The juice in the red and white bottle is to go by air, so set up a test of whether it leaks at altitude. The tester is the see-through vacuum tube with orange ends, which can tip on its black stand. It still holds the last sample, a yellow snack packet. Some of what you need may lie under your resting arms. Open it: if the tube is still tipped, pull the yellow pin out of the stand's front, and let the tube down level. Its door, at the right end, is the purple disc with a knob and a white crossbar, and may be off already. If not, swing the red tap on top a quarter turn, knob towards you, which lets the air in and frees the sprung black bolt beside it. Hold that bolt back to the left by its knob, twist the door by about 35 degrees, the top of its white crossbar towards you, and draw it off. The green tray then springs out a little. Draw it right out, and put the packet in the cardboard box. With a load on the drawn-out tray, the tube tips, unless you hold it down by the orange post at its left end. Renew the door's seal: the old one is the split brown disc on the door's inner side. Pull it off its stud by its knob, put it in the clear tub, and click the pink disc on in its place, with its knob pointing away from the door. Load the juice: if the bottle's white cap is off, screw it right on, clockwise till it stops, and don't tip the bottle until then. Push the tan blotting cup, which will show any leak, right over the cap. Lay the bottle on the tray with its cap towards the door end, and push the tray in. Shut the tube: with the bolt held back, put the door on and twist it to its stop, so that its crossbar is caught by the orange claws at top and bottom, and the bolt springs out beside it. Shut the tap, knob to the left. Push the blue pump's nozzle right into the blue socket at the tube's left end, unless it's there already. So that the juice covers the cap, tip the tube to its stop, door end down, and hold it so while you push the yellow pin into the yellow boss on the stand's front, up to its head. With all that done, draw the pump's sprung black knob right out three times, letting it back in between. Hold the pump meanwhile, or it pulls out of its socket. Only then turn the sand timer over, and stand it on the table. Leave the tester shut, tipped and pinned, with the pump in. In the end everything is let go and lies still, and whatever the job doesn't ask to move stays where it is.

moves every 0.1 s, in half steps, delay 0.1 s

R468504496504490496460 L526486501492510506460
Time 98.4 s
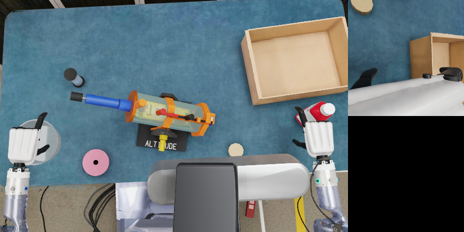C580 R595743287460581544492450586104e617671208 L394738282542579544511447584104e378665203

R438508491508480492460 L550470505485520513460
R403512485511470491466 L579452514481530517470
R387514484513468487483 L597446517475536521487
R373516481513466487494 L607442530475538523495
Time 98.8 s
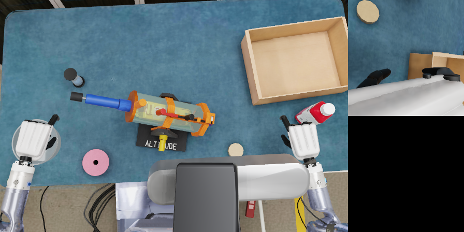C580 R581745285460581542476446580049e616676210 L407732283540587528529459587053e379652208

R371516479511466489500 L606444538475536523500
R369516479511466489500 L608450546477536521500
R369520477511466491500 L603454551479534521500
R369522477511466491500 L598460549479530521500
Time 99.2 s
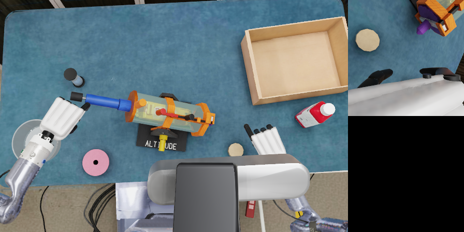C580 R555748281458581540452443567045e612685214 L428721291530595502555481581050e389630217

R371524477511466489500 L592464547481528519500
R369524475511466489500 L580472538483524519500
R371526475513466489500 L570478532485522519500
R371526475513466489500 L553486521489516513500
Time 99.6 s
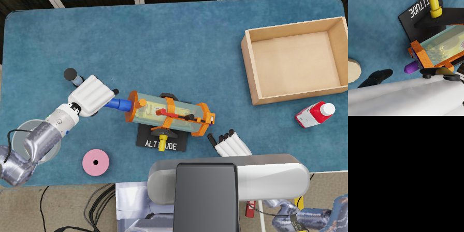C580 R525753276455582536431443545045e604695223 L448714300516597481571501571050e399620225

R371528475513466487500 L533492516495514514500
R375528477513466487500 L526496509493510510500
R379526480513466487500 L524496509495512512500
R399522483511470489500 L528496509495514512500
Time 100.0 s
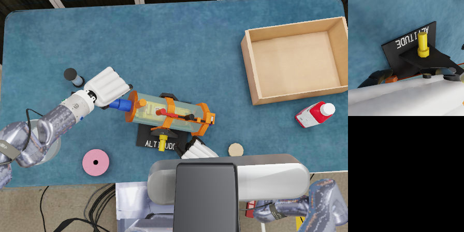C580 R503758271455583533419447525045e595701230 L454713303510596476574509566050e405618230

R417518486509474490500 L534492510493514512500
R456510494506488494500 L540492508491518514500
R486502497 L546492506491520516500
L552492503487522517500
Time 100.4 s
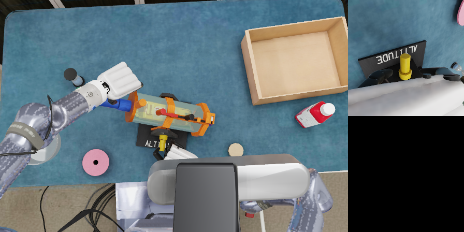C580 R490761269455584532414450510045e587703236 L463711305500595468579520558050e423613236

L556492501485524517500
L550494497485526517500
L544496494485522515500
L524500495491514510500
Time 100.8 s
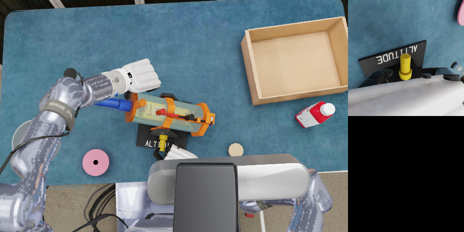C580 R490761269455584532414450510045e587703236 L473709305485590459584533543050e439613240

L506504496498506504500
L496502500
hold
hold
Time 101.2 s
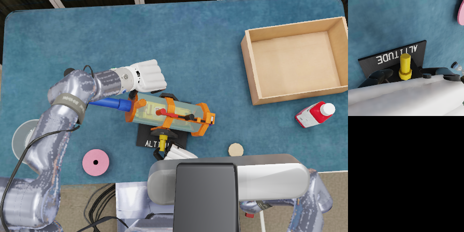C580 R490761269455584532414450510045e586705236 L474709305483589458584535540050e442614242

hold
R490516507 L496518492
R481534513 L493536484
R477540515 L493544478
R477538515 L493540482
R485520509500498502460 L497522490500498500462
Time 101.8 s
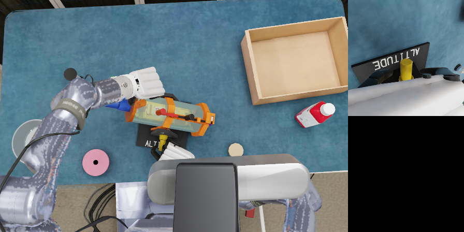C580 R486768271456584532414450511045e582708236 L472717301482589458584536540050e440615242

R494504504500498502460 L500504498500498500462
R498498502500500500484 L502498502502500498490
R500498500500500500484 L502498502500500498492
R500496500500500500484 L502498502500500500492
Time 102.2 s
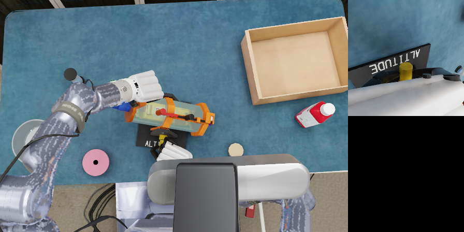C580 R485770272455584531414450510020e579709236 L472719300482589458584536541022e439615243

L502498502500500500492
L502498500
hold
hold
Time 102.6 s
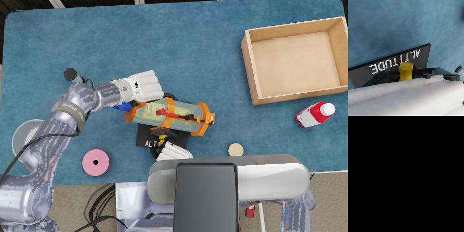C580 R485770272455584531414450510020e579709236 L472719300482589458584536540022e440615243

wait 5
L504496500502500502490
L506496500502500504490
R499500484 L506496502
R496500468
R492500454
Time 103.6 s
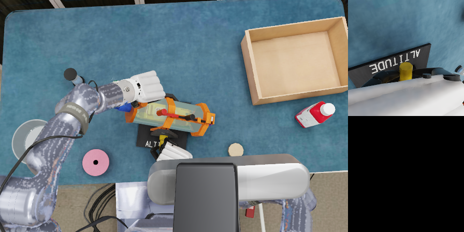C580 R485769270456584533414450510020e580710235 L473718300481589458584537541022e441614242

R491502449 L500498504
R491504447
R491504447
R494506466
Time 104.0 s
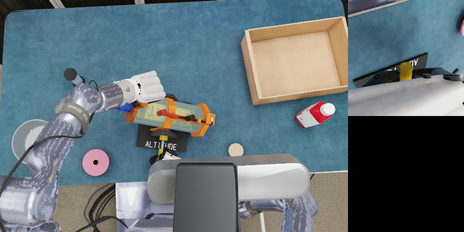C580 R484769262455583533414450510020e581711232 L473718300481589458584537540022e441614242

R497506484
R500506494
R500508494
R500508496
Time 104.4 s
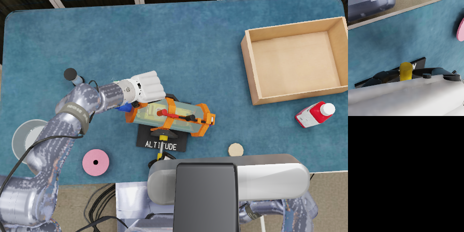C580 R484768260455583532414449510020e581712230 L473718300481589458584537540022e441614242

R500508496
R500508494
R500508494
R500508496
R500510496
R500510494
R500508494
R500508494
R500508494
R511500491498498494490 L492504502498500492490
R523492485497496488490 L484510501499500486490
R565502479495490474490 L476514501495498476490
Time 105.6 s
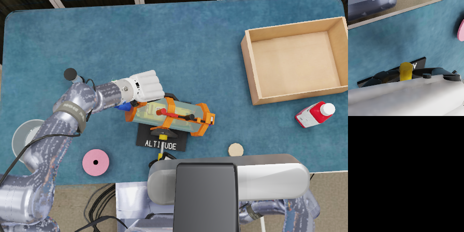C580 R486767259457585532413452509020e586707232 L471719301484590459585533540022e436617244

R599516475494484460490 L472518499493498472490
R619526486495482452490 L470522496494498470490
R622526494495482450490 L472524497494498470490
R612524498496486456490 L476526495494500468490
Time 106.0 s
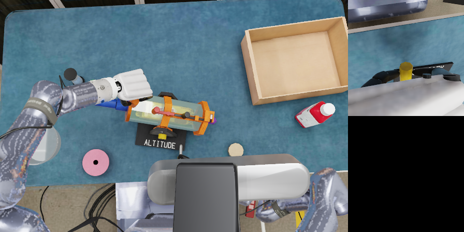C580 R508769258482595527402481499020e597691238 L465723302502590457590517540022e423625247

R598520495498490466490 L480528493494500468490
R566530493499494478490 L484526491493500474490
R542540492499496486490 L490522491493500478490
R520542491496498492490 L499514490495500488490
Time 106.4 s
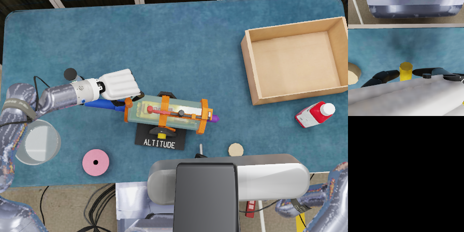C580 R521773258495596527400497495020e601680240 L461727303517588456592503540022e414634249

R509540490 L505508488496502494490
R503536490 L507504490
R504532492 L507504490
R504520492 L507504488
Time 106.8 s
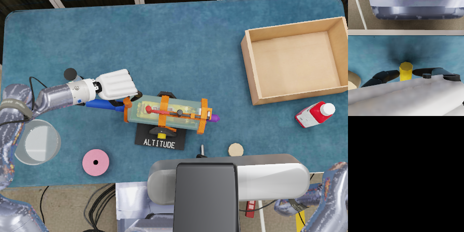C580 R522779258497596526400499495020e599683240 L460728303520587455592500540022e413637250

R504512492 L507502488
R504508492 L507502488
R504508492 L507504488
R504508492 L507504488
R504508492 L507502488
R504508492 L507502488
R502508494 L507504488
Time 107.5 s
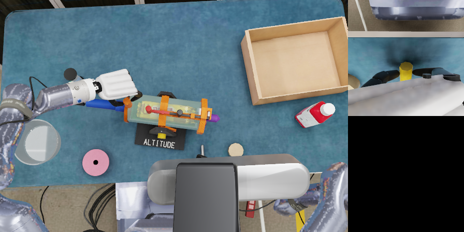C580 R523780257497596526400499495020e599684240 L460728303520587455592500540022e413637250

R502504496 L507504488
R502504496 L507502488
R502504496 L507502488
R502504496 L507504488
R502504496 L507504488
R502504496 L507502488
R502504498 L507502488
R502504498 L507504488
R502504498 L507504488
R502504498 L507502488
R502504498500498498528 L507502488498502498530
R502504498500498498528 L507504488498502498530
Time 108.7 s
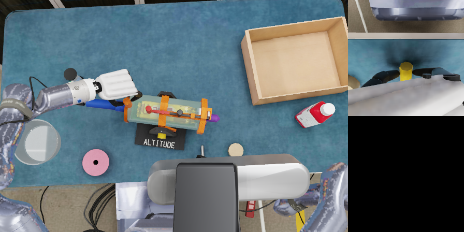C580 R523781257497597526400499494021e599685240 L460728303520587455592500540027e413637250

R502502498500500500518 L507504488496502498518
R496494504500500502506 L505506486496502500506
R496496504500500502505 L505506484
R498496504 L505506484
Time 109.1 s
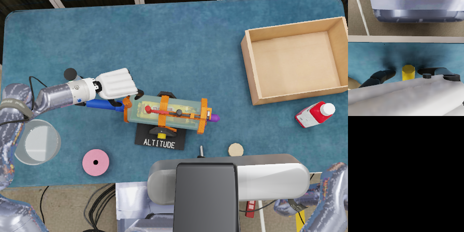C580 R523781256498597525400500494036e599684240 L460727304520587455592500540041e413637250

R498496504 L505508488
R498478500 L500494494
R498460494 L498480500
R500442498494508508510 L508468502502502498460
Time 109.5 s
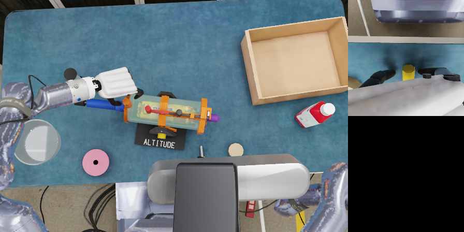C580 R523778255499597524400500494037e600682240 L460724305520587455591500541041e413636250

R504434502485518513510 L520466503504500496460
R513442519475530521506 L546486496512498493484
R519452529466538528500 L565506489518498491500
R526458539466538528500 L567518481515496489500
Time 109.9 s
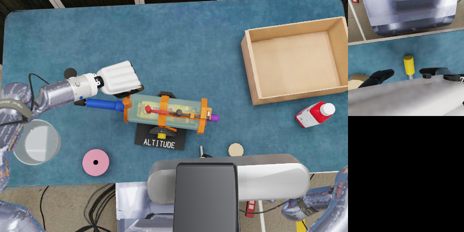C580 R525769255490599508401489511042e603675239 L465720307522591464591494541000e412633248

R530460540467538526500 L559522485515494491500
R532460544467538526500 L547532484508494492500
R532458544467538526500 L541540482502496492500
R536458546467538526500 L523542483
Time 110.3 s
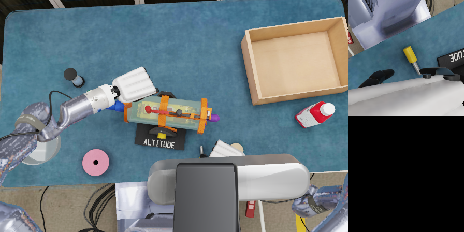C580 R532761263466593482415478548042e605668238 L475726307527594478589485543000e408637247

R534458546467538526500 L515538483494502496500
R534460548467538526500 L507524488
R532460548467536526500 L509510486
R531462552467536524500 L507504486
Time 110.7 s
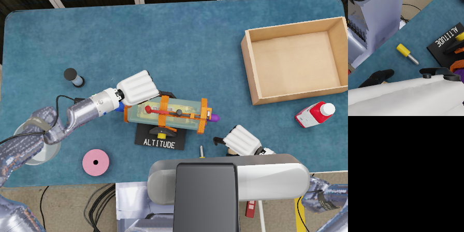C580 R539754271442576470437482576042e605662238 L476730306528593476589484543000e408642249

R527464553465536526500 L509504486
R519470553465536526500 L509504486
R513474555465536524500 L507504486
R501480556465536524500 L507504486
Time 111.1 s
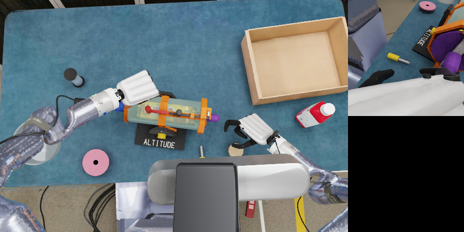C580 R543749280420552470464498593042e604657239 L476730306528593476589484543000e408642249

R495486558467536526500 L507504486
R487492553465534526500 L509504486
R483498551465532524500 L507504486
R480498543473528521500 L505504490
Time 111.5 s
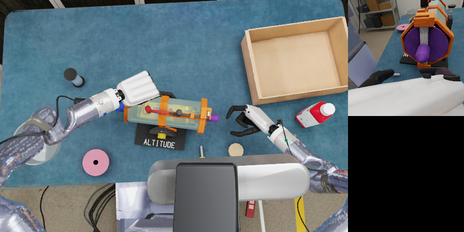C580 R542748291406529482488521597043e602655242 L477730306528593476589484543000e408642249

R482500535477524517500 L504504492
R487496519487512511500 L504504492
R492492508 L506504492
R496492506 L507504490
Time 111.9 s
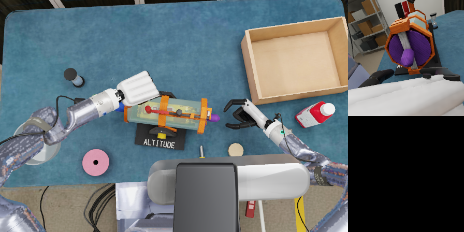C580 R540749295403520490497532595043e600655244 L477730306528593476589484543000e408642249

R496492506 L507504490
R496492506 L506504492
R494492504 L504504492
R494492504 L504502492
R494492506 L504502492
R494492506 L504502492
R494492504 L504502492
R496492504 L504502492
R496492506 L504502494
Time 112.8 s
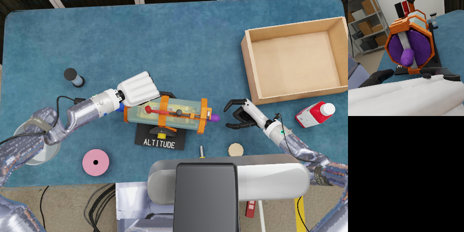C580 R540749295403520490497532595043e600655244 L477730305528593476589484543000e408642249

R494492506 L502502496
R496492506 L502502496
R496492504
R494492504
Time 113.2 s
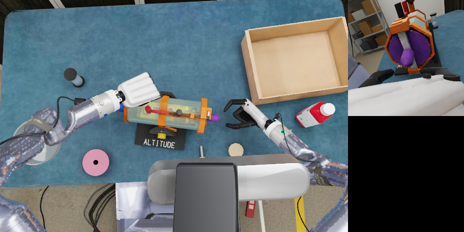C580 R540749295403520490497532595043e599656245 L477730305528593475589484543000e408642249

R494492504
R496492506
R472494505504498500500
R450498505506496500500
R440498501504496504500
R448500501
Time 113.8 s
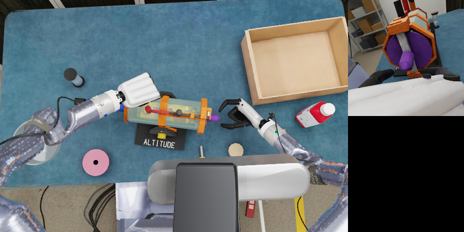C580 R535750295403521489496530595043e598657246 L477731305528593475589484543000e408642249

R468496502502500502460
R484490505502500504460
R496490506504500502479
R496490506504500502478
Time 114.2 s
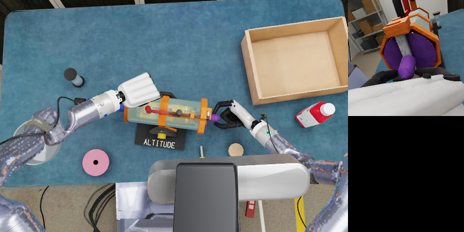C580 R530751294403521488495531595025e597658248 L477731305528593475589484543000e408642249

R496490506504500502478
R494490506
R494490506
R494490506
R494490506
R494490506
R494490506
R496492506
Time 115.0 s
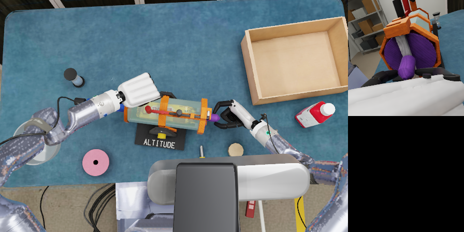C580 R530751294403520489495530595025e597658248 L477731305528593475589484543000e408642249

R498494504
R498494504
R498494504
R498494504
R498494504
R498494504
R498496504
R498496504
R498496504
R500496504
R500498502
R500498502
hold
L496500492
L493500484
L489498473
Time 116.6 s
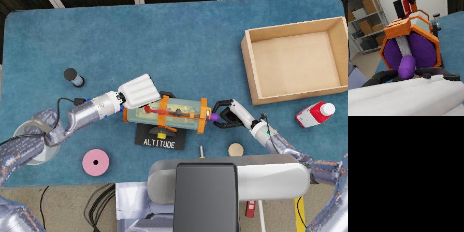C580 R530750295403520489495530595025e597658248 L477731303528593475589484542000e407642248

L488498467
L494498462
L498498462
L506498462
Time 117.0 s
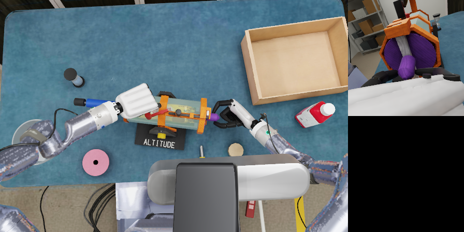C580 R530750295403520489495530595025e597658248 L476731296528593475589484542000e403641245

L508498462
L508498466
L506500470
L501502482
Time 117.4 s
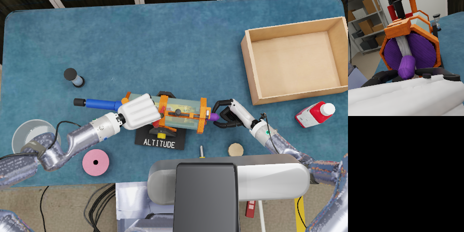C580 R529750295403520489495529595025e597658248 L478730289529593476589483542000e401640243

L499504488
L498504496
L498504496
L498504496
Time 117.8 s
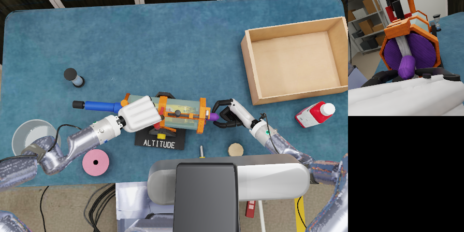C580 R530750295403520489495529595025e597658248 L478730288529592476589483543000e400639242

L498504496
L498504496
L498504496
L498504496
L498504496
L498504496
L498504496
L498504496
L492486496
L486470497
L509454513510508509540
L533446528521514515540
L570452532531522522526
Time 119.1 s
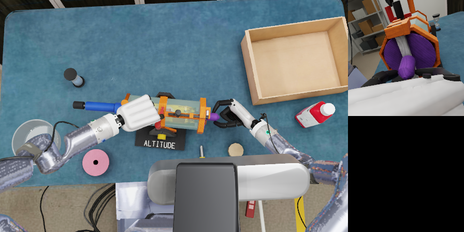C580 R530750295403520489495530595025e597658248 L480723289522595479592487537031e404633242

L590470535534528530508
L597490523525526525505
L585504518521520519500
L546528508509510511500
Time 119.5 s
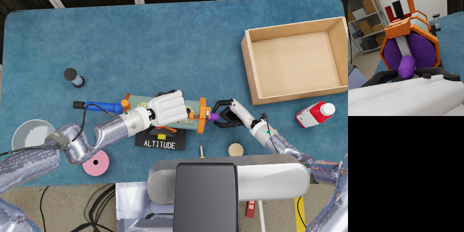C580 R530750295403520489495530595025e597658248 L495720295502600498598498519035e413630247

L516542501
L500540504
L502530504
L500514506
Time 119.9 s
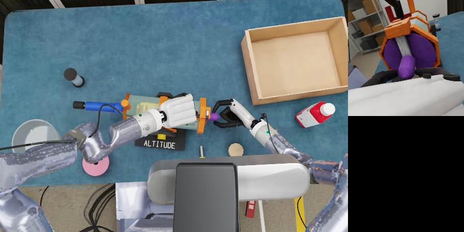C580 R530750295403520489495530595025e597658248 L499728295499600500599501516035e420634252

L500504504
L502496506502498498469
L500498504502498498469
L502498502500500498490
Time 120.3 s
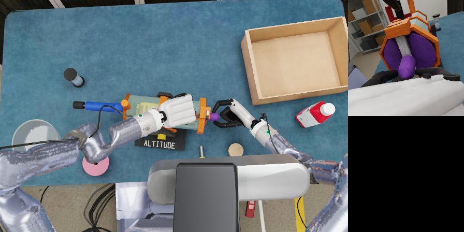C580 R530750295403520489495530595025e597658248 L499729295499600500599501517019e420635252

L502496502500500498493
L502496502500500498493
L502498502500500500493
L502498502
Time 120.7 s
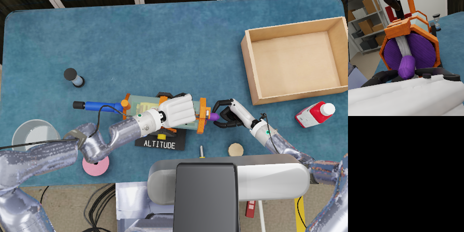C580 R530750295403520489495529595025e597658248 L499729295500600500599500517017e420635252

L502498502
L502496502
L502496502
L502498502
L502498502
L502496502
L502496502
L502498502
L502498502
L502496502
L502496502
L502498502
L496498504
L492496504
L488496503
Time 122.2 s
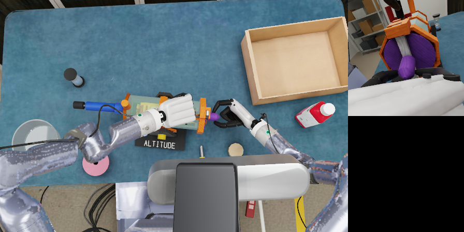C580 R530750295403520489495529595025e597659248 L498729295499600499599501516017e419635252

L486498503
R500500500510500499490 L492498504
R500500500520500497490 L496496504
R500502500530502498490 L498498502
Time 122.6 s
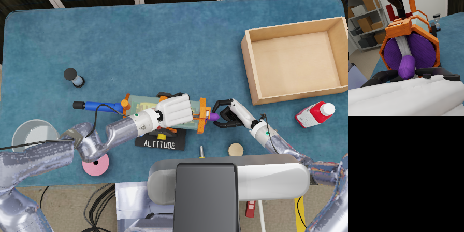C580 R530750295403522489495524597025e597661247 L497729295499600499599501516017e418635252

R500502500536502498490 L498498504
R500502498538502500490 L500496504
R498500498540500498490 L500496502
R498500498540500498490 L500496504
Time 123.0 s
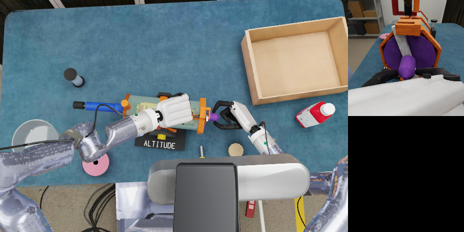C580 R530750295404526497496494600025e599675243 L496729295499600499599501516017e418635252

R498500500540500498490 L500496504
R498502500534500498490 L500498504
R498502498528500497490 L500498504
R498502496514498499490 L500496504
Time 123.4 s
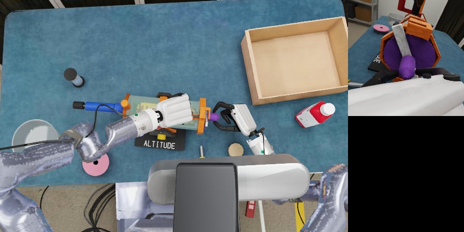C580 R530750295404528505496470595025e599687239 L497729295499600499599501516017e418635252

R498502496 L500496504
R496502496 L500498504
R496502496 L500498504
R498502496 L500496504
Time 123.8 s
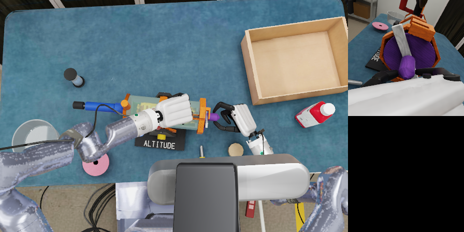C580 R530750295404527505496468595025e599689237 L497729295499600499599501516017e418635252

R496502496 L500496504
R496502496 L500496504
R496502496 L500498504
R496502496 L500498504
R496502496 L500498504
R498502498 L500498504
R498502498 L500498504
L500498504
R514502497 L508498502
R532502494 L516498501
R554502495 L512498501502498498528
R568502496 L504496502502498498528
R567500514507498484490 L502496502500500498517
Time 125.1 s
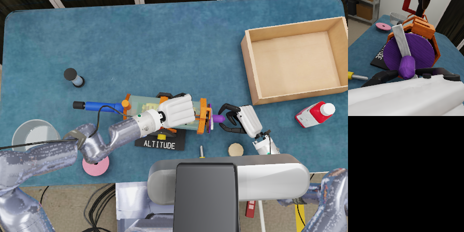C580 R538750294404526503495469595025e601686237 L498728295500600501599500517034e419635252

R561500527512492471490 L500500500500500500506
R533498550516486459490 L498484502
R513502565517482449490 L500470498
R496502570519480447490 L494454502500500500510
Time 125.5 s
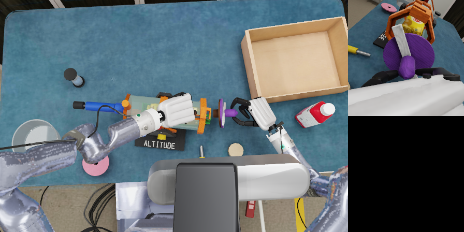C580 R545750301412548499479463591025e601680239 L498727295500600500598500518036e419634251

R494506568519482445490 L484450501500498500510
R491512560517482447490 L441462513502490500506
R487512555515480449490 L407478515502484500500
R485516553515480447490 L385492520502480502500
